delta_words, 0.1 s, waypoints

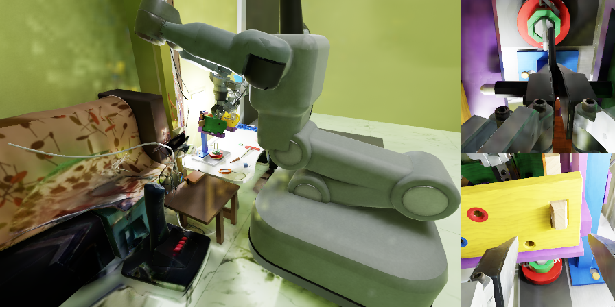R -41 351 1135, -47 46 -75, -83 5 56, 51. L -70 389 1026, -13 99 7, -54 -1 -84, 6. Camera 567, 0 46 89, 100 1 0

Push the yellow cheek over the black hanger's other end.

R right 2 down 12 near 3 tipaway 2 ccw 1 tipleft 1 close 1 L up 1 away 1 tipaway 0 close 6
